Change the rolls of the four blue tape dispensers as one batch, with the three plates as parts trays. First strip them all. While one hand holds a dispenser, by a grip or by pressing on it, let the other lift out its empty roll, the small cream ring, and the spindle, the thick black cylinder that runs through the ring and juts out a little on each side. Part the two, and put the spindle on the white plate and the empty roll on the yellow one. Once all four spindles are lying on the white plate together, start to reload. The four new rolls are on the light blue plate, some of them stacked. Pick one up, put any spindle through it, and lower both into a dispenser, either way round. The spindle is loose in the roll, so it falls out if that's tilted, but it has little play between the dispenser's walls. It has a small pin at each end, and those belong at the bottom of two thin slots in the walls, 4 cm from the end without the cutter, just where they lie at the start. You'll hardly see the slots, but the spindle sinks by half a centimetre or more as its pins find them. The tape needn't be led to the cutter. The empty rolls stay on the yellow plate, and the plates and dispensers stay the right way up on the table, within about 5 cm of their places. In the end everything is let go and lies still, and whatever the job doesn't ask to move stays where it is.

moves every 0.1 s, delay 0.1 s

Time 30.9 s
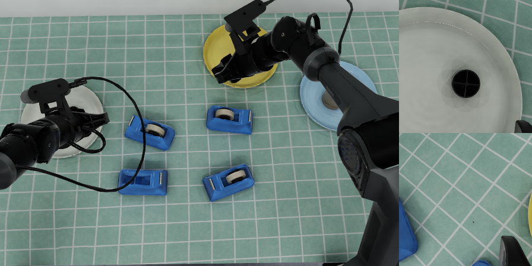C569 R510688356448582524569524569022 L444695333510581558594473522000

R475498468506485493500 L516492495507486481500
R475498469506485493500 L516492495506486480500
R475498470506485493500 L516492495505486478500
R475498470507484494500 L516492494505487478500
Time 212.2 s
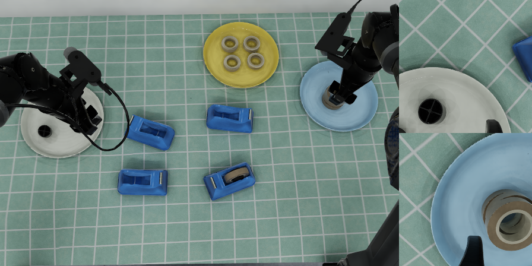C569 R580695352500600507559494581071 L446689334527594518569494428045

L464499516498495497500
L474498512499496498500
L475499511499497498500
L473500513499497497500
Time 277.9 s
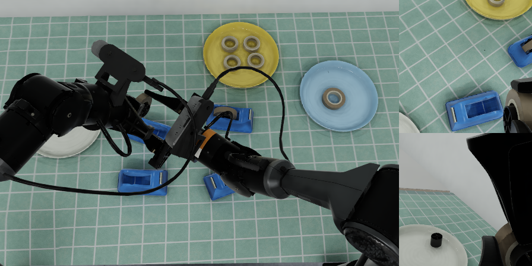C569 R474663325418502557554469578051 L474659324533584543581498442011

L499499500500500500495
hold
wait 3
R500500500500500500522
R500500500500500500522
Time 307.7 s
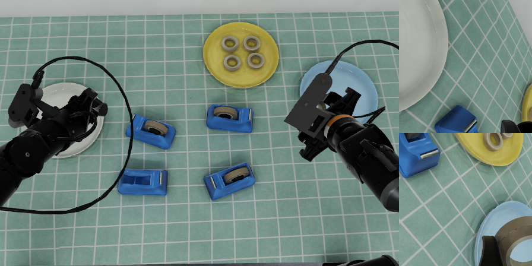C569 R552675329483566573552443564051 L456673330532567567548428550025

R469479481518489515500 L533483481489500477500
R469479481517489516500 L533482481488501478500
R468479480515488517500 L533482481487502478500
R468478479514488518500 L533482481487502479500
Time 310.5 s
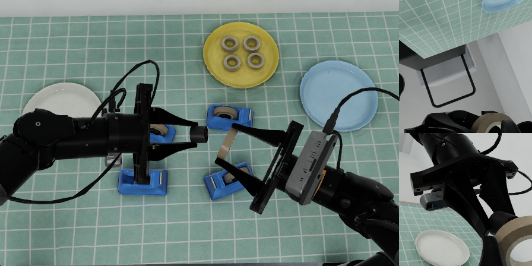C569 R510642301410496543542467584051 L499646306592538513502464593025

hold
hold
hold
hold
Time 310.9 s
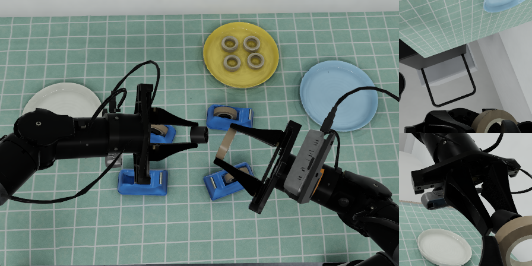C569 R510643301410496543542468585051 L499645306592537512502465593025

hold
R493501502
R488502504
R487502507
R492503508
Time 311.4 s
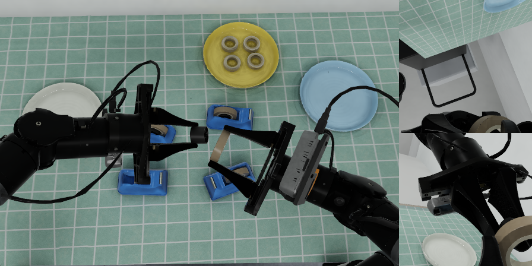C569 R506643301409496541540468586051 L499646306592538512502464593025

R494504508500503499500
R495502507
R497502506
R499501507
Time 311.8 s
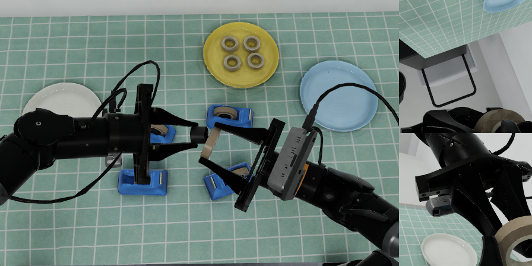C569 R504644302409496541540468586051 L499646306592538512502464593025

R500499509
R500499508
R499497508
R499496508
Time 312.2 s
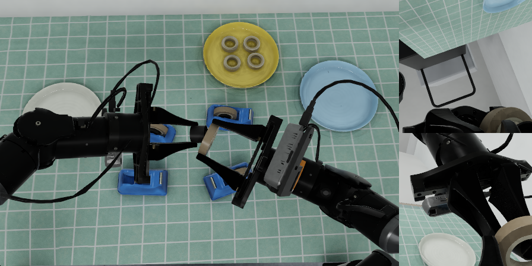C569 R503643304409496542541468586051 L499645307592538512502465594025

R500497506
R501499504
R501498503
R501498503
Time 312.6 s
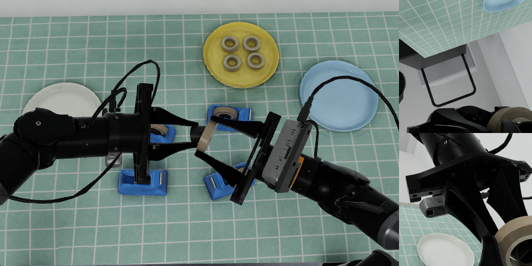C569 R502643304409497542540468586051 L499645306592538512502465593025

R501498503
R502498503
R502498503
R501499503
R501499503
R501499502
R501499502
R501499502
R501499502
R501499502
R501499502
hold
R499501500 L500501499506503501500
R497502498 L500501498512505502500
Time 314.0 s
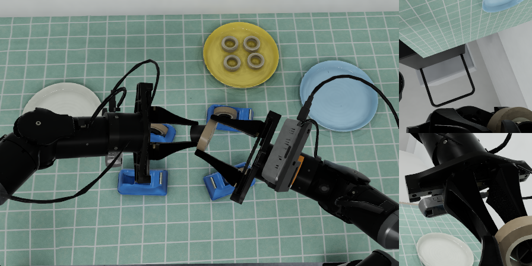C569 R503643304409497542541468585051 L499645307592537513501464593025

R496503498 L500501498515506502500
R496503497 L501501497515506502500
R495504496 L501501496514507503500
R495505495 L501502495514507503500
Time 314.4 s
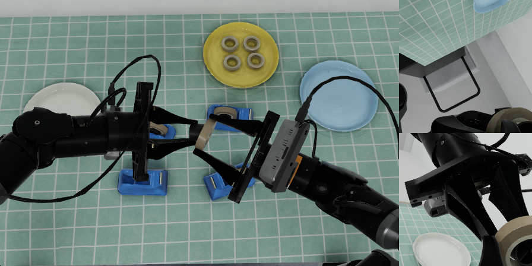C569 R502643305410496543542466584051 L499645308591538515506450586025

R495505494 L502502494516508503500
R494506494 L502502494518509503500
R494506494 L502502494519509503500
R494507493 L502502494519509503500
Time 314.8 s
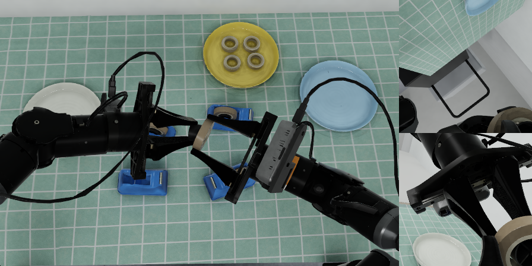C569 R501644305410496544543467584051 L499645308591538516514435575025

R495506493 L502501494518509503500
R496506494 L502502494517509503500
R496506494 L501502495517508503500
R496506494 L501502495517508503500
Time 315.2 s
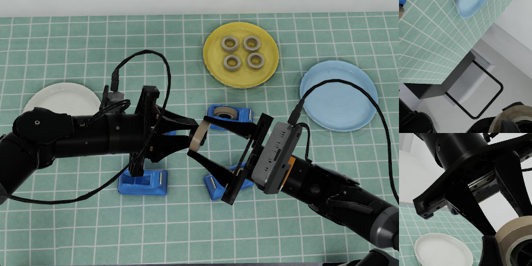C569 R500645305410497544542467584051 L499646307591539517522423560025

R497506494 L501501495512506502500
R498505494 L501501495506504501500
R499505494 L501501496502503501500
R499504494 L501501495
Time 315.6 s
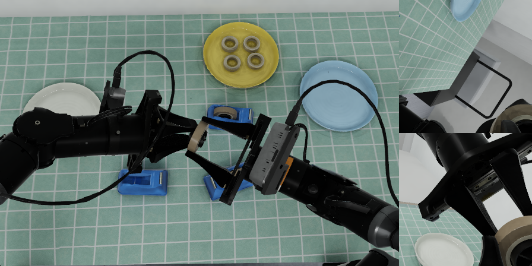C569 R499645305410496544542467584051 L499646307591539517526418551025

R499504494 L501501496
R499504495 L501501496
R499503496 L501500497
R499503497
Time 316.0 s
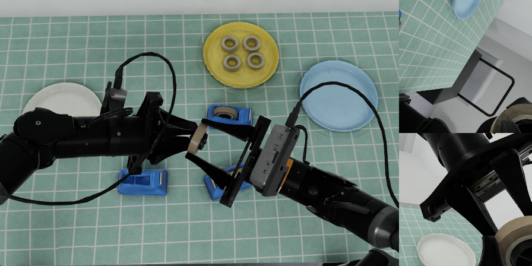C569 R499646304410496543542468585051 L499646306591540515527418551025

R499502498
R500502499
hold
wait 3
L500499500500500499523
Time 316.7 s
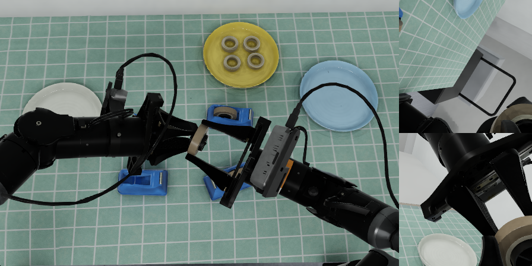C569 R499646303410496543542468585051 L499646306591540515528418550025

L500499500500500499523
L498500503501499500521
L496500506500498500510
L494500509500497500500
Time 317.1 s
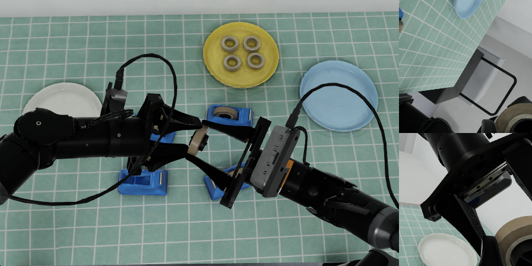C569 R499646303410496543542468585051 L499646305591540514528418550055

L492501512501495501500
L492502513501495501500
L492502514501494501500
L491503514501494502500
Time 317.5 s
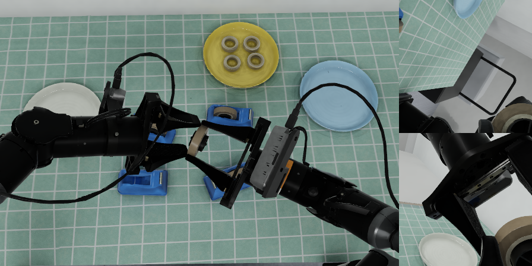C569 R499646303410496543541468585051 L498646306591539515528418550055

L490503515501494502500
L490503515501494502500
L491502513501494501500
L493502511501495501500
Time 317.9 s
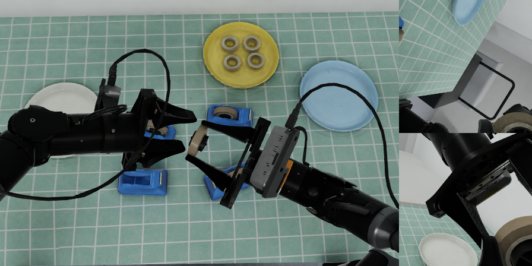C569 R499646303410496543541468585051 L496647309590540518527418550055

L495502509500496501500
L495502508500496501500
L495502508500496501500
L495502508500496501500
L496502507500497501500
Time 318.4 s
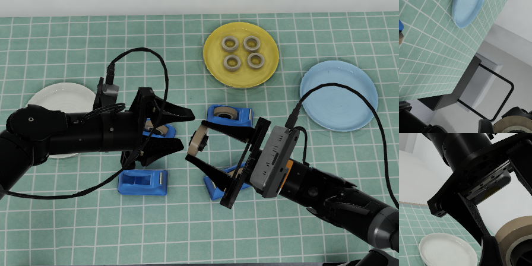C569 R499646303410496543541468585051 L496647309590540519527418550055

L497501505
L498501503
L499501502
hold
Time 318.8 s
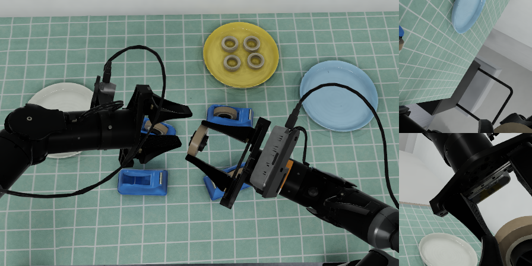C569 R499646303410496543541468585051 L495647310589541520526418551055

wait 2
L498499501504501502500
L496498501507503504500
L493496503513505508500
L492493503517507510500
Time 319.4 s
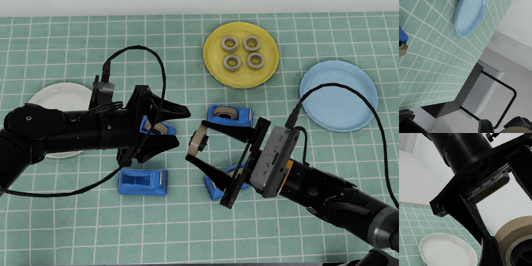C569 R499646303410496543541468585051 L493648311587544521531417547055

R496503502499501501500 L491491502520509512500
R493507504 L490491501520510512500
R490509508499503500500 L490491501520511513500
R488509511500504501500 L489492500519511513500
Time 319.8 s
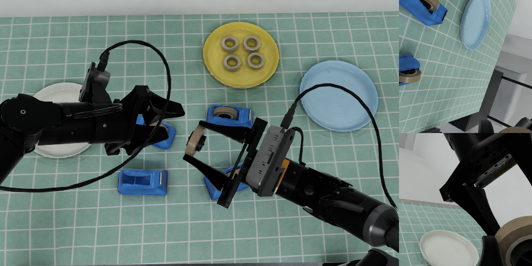C569 R497649304410499544542469585051 L490647313582552523546415527055

R486508513500504501500 L489492500519510513500
R486505515501504502500 L489492500519510514500
R485503515501504502500 L489492500519511514500
R485502515502504502500 L489492500518511514500
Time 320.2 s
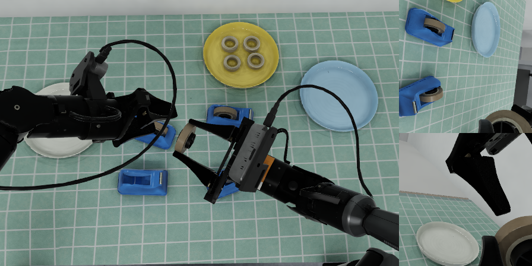C569 R493655308412501547544469584051 L486647314575560526561421505055

R484502515501504502500 L489493500518511515500
R484502516501504502500 L488493500518511515500
R484501516501504502500 L488494500517511515483
R484501516501504502500 L489494500517511515483
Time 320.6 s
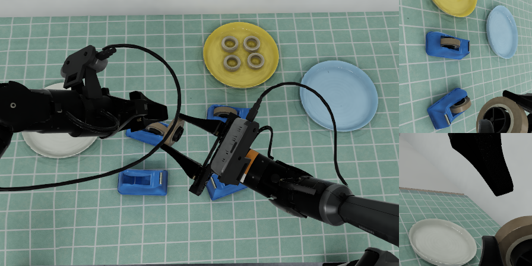C569 R488658313414503550547469583051 L482646314567568529574434485047

R484501516501503502500 L489494500516511516483
R484500516501503502500 L489493500516512516490
R484500516501504502500 L488494499515512516500
R483500516501504502500 L488494499515512516500
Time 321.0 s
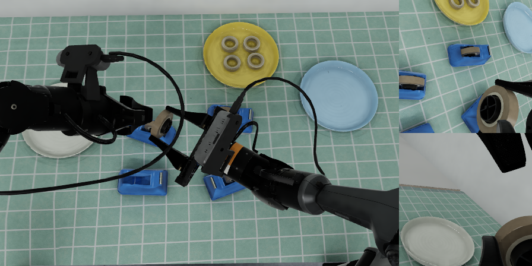C569 R483661317415504553549469581051 L477646315557575533581452467030

R483500516501504502500 L488495500515512517500
R483499517501504502500 L487495500515512517500
R483497516501504502500 L487496501514511517500
R484496515501504501500 L488496501512511516500
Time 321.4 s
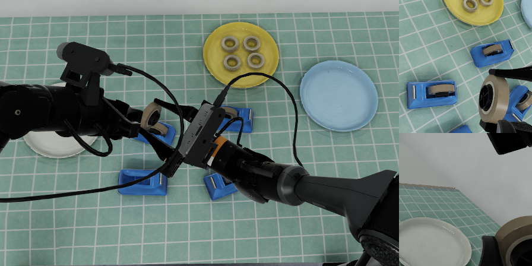C569 R477663322417503556552469579051 L473647316546580537584474451030

R488497511 L492496501509508512500
R493497507 L494498502509509513500
R497497503 L495501503509510515500
R498495502 L497500502506508511500
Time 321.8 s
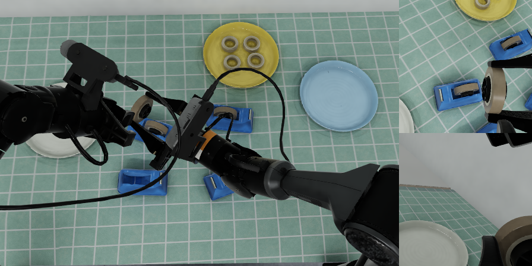C569 R474664325418504558554468578051 L470647316537583541581492442030

R499495502 L499502503503505506500
R499495502 L503503504501502502500
R499495502 L505503505
R499496501 L505504505
